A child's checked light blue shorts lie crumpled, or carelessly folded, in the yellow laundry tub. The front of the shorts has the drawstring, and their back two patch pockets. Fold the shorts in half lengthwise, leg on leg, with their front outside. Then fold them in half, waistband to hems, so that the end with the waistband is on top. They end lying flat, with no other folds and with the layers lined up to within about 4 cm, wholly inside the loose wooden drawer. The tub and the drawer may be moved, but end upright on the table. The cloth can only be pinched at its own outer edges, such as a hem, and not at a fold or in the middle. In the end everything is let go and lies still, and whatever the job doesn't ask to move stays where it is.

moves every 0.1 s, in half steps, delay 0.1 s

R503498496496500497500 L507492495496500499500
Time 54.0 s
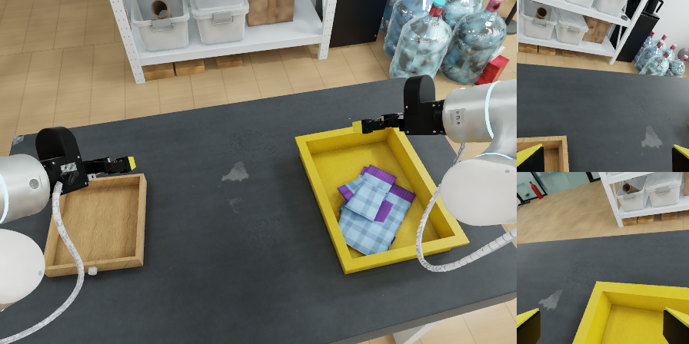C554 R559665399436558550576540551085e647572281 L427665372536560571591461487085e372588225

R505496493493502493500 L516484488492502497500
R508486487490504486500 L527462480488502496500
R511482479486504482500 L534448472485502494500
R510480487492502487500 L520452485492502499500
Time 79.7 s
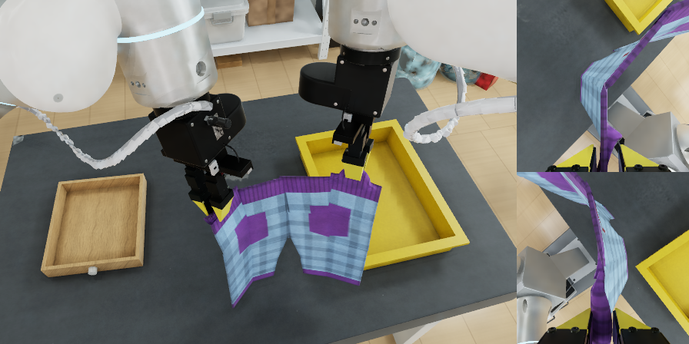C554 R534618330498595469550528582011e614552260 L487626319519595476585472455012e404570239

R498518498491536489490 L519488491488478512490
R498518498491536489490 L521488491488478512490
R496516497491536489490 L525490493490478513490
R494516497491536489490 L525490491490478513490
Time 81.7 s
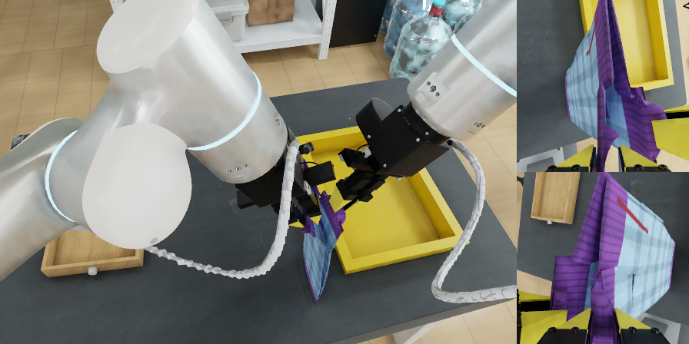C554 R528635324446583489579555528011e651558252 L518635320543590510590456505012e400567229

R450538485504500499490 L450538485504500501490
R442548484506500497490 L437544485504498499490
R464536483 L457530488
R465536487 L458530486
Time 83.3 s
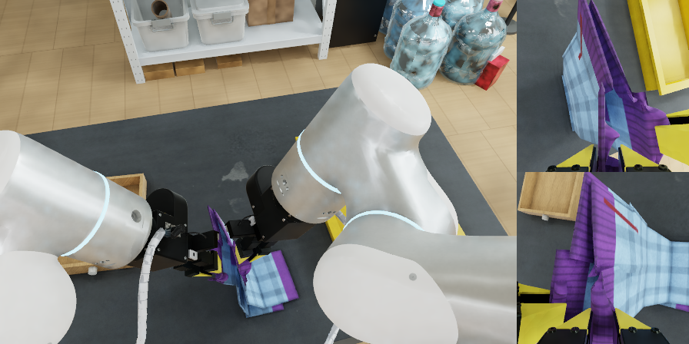C554 R491659316452588498582546533011e605550251 L480662312550585516586450501012e382572206

R454536494502502488490 L453538487499500490490
R443542488504502484490 L439552485498498488490
R461530490502500488490 L459538488497498492490
R463530493502500486490 L461540487493496491490
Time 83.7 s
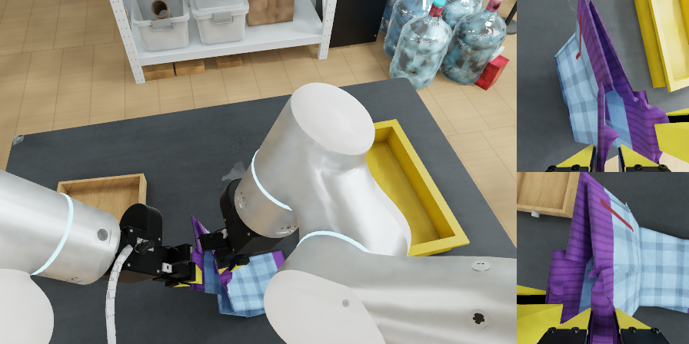C554 R482666314460591499586538533011e591551250 L472669311556581516583444499012e380573202

R454532496502502482490 L458544486496500487490
R445542492503502478490 L446556484494498483490
R458526494504500486490 L461540489493498489490
R460526496504500486490 L465542487493498489490
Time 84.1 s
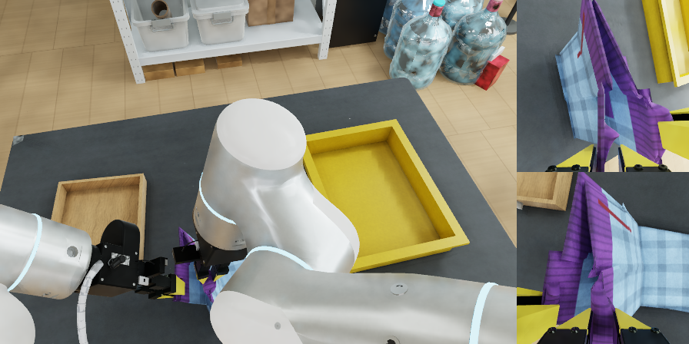C554 R474672313470596501591528532011e577555248 L464677308563576514577436500012e378575201

R456532496503502480490 L463546489496502483490
R444540494503500476490 L452562485493498479490
R456528496502500484490 L467546487492498487490
R458528498502500486490 L470546486492498487490
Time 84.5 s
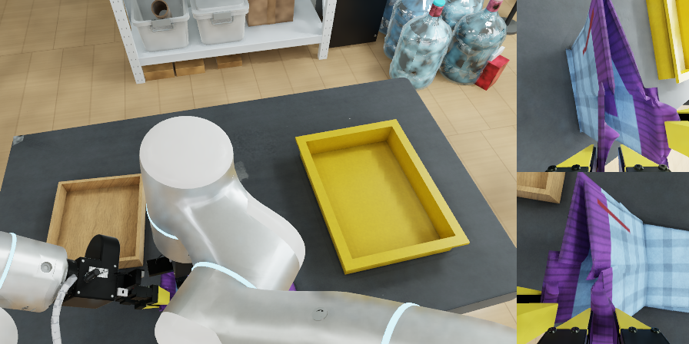C554 R467678312484599502594515531011e564560247 L456685306571569512569428501012e376577202

R454534498501502480490 L467550489495500481490
R444542494503502478490 L455562490493498479490
R456530498502500488490 L469548494494498487490
R464526499501498490490 L474540496493498489490
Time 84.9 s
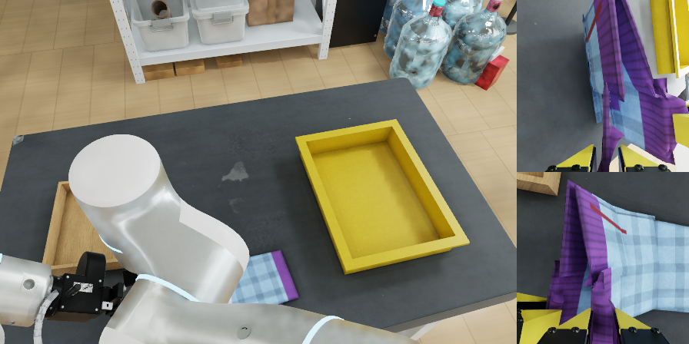C554 R459685310496600503595503530011e553568247 L450694305579560510560420502012e373580205

R469524502502500488490 L478536495496500487490
R466526497502500488490 L474538496496498487490
R470522496501500490490 L478532497495500489490
R476516501501502494490 L484526498495500493490
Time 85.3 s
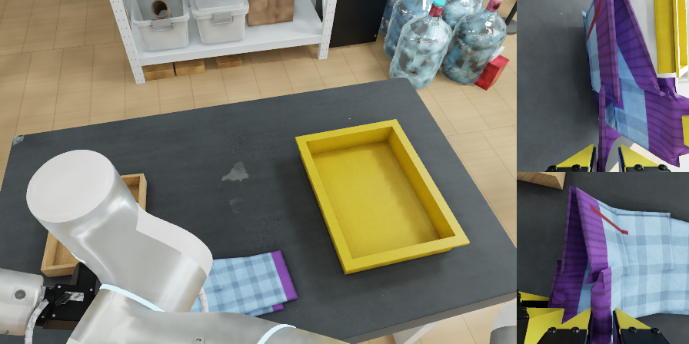C554 R454689310505600503595495530011e545574248 L447700303584553509553415503012e371583209

R484512502501502496490 L488520502499498496490
R488510502501500496490 L492514501499500496490
R490508501 L492512499
R490508501501502496490 L492512501499500496490
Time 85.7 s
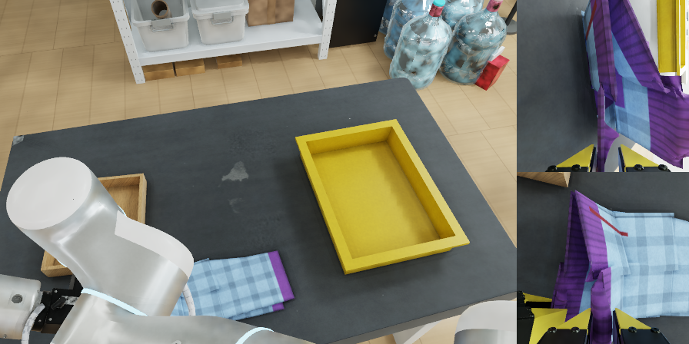C554 R451691310507600503595492530011e542577249 L445703303586551508551414504012e370585211

R492508501 L492512499
R490508503500500498490 L494512499499500496490
R492508501499500496490 L494510499
R494504501 L496508501
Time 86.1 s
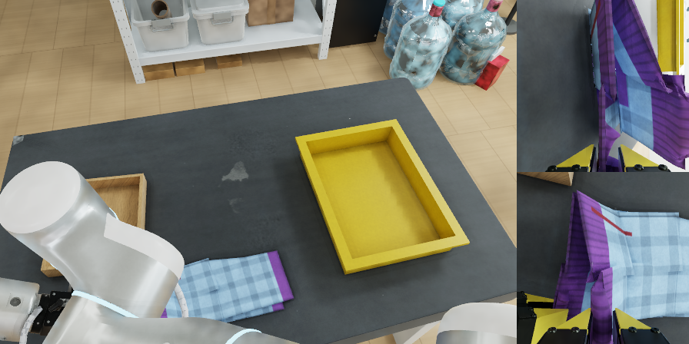C554 R450693309510599503595490530011e540580249 L444705302587549508549413504012e369586212

R495502503 L498504502
hold
hold
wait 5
R500500500500500500514 L500500500500500498514
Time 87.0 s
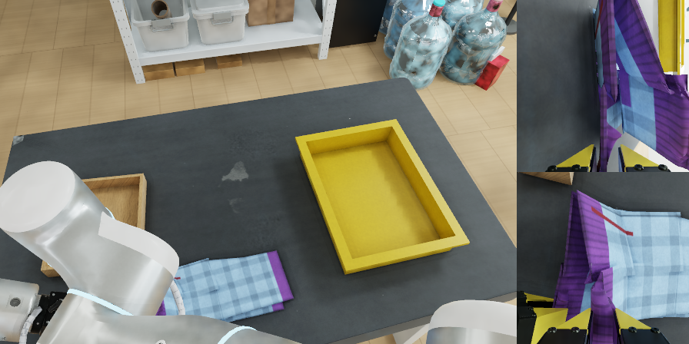C554 R450693310510599503595489530011e539581250 L443705303587549508549413504012e369587212

R500500500500500500514 L500500500500500498513
R500500500500500500510 L500500502500500500509
hold
hold
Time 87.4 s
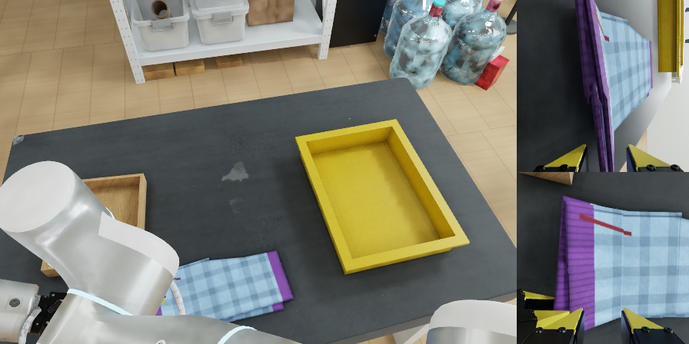C554 R450693310510599503595489530023e539581250 L443706303587548508548412504023e369587212

hold
R504488501 L492490499
R508476501 L482482499
R522456505499500504505 L469474504499498510500
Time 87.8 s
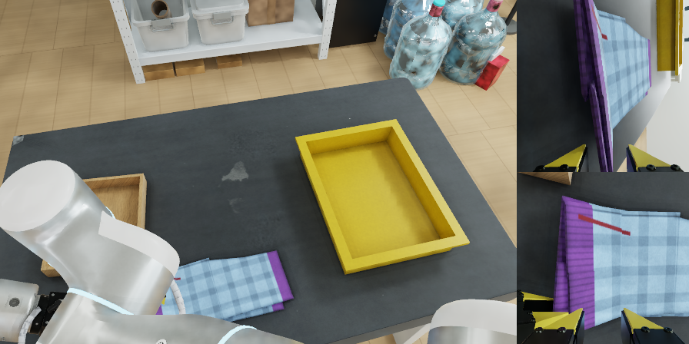C554 R451691310511599502595489530023e541579250 L443704302588548507548412504023e370586211

R533440509499500506505 L463470507498496516500
R548440517498502512508 L474472511501496522506
R557448522498504518506 L486480512498496528506
R558464518496504514500 L499484506499500522500
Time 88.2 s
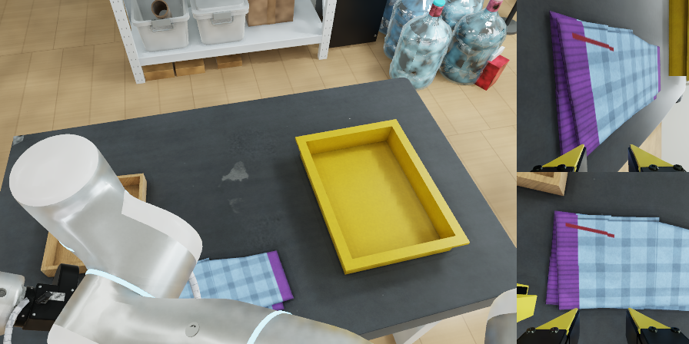C554 R457681312502600502596498529033e550571250 L437700304579561508561421509028e372582206

R564478519494504515506 L507488507499500520500
R568484522493504521506 L505492509498498526500
R574486522493506519500 L509490507499500524500
R577488525491508519507 L509490509499500524506
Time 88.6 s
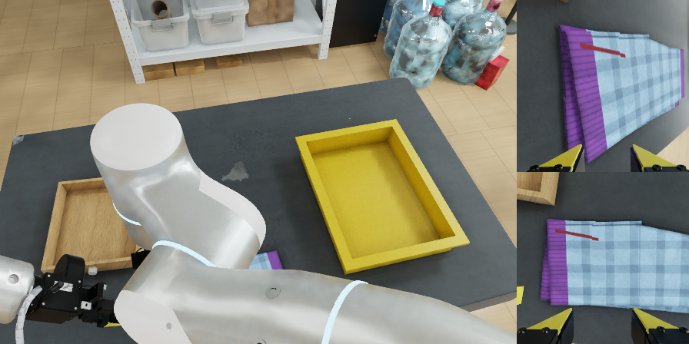C554 R468677317488599498595512527039e565562253 L438699306567574507573433511028e374579205

R578488523491506523506 L505494511498498526506
R575490525493506523500 L504492513499500524500
R577490525491508521506 L507494511499500524500
R578490523491506523506 L504498513498500528500
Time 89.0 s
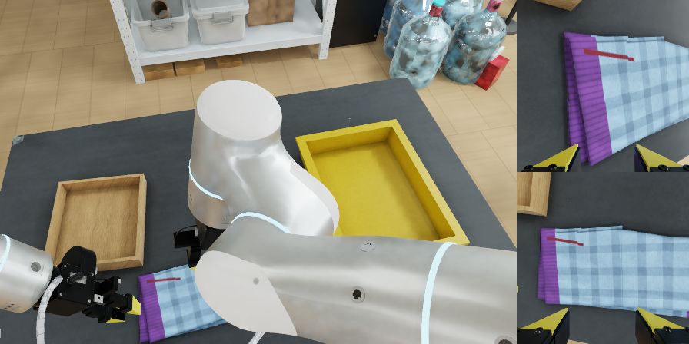C554 R480674321473596495593528524047e581556257 L439698307552585506584447514034e376578206

R571490524493506523500 L506498513499500524500
R566492519491506519500 L506500515499500524500
R555494514494504515500 L505504511497500524500
R544494514494504513500 L507504511498502518500
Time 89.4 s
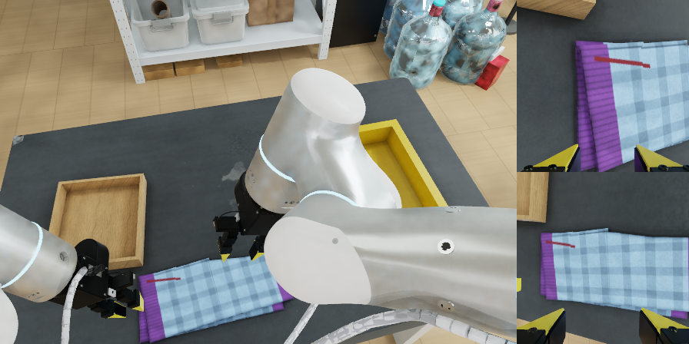C554 R491672325459591492588542520050e596554262 L440699309536593504592464516034e378577209

R537496511494504511500 L505502511500500514500
R521498509497504508500 L501502506499500508500
R518498504497502506500 L503504505498500514506
R518498504 L501508508497498522506
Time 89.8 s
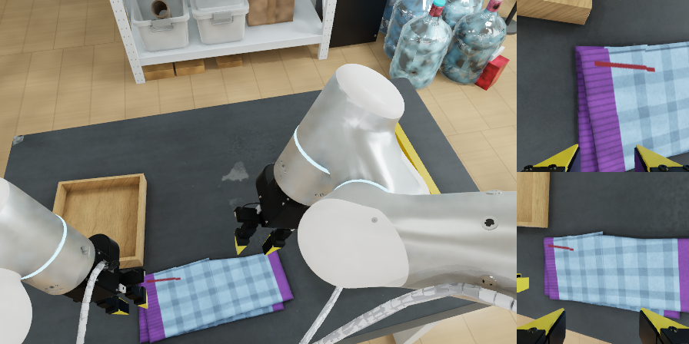C554 R496671327454588490586547518050e604554264 L440700310526596503595473518036e380576213

R517498506499502506500 L507504511497502520500
R514498504 L507502511498502516500
R510502501 L503504510499500518500
R504500501 L505506509497498520500
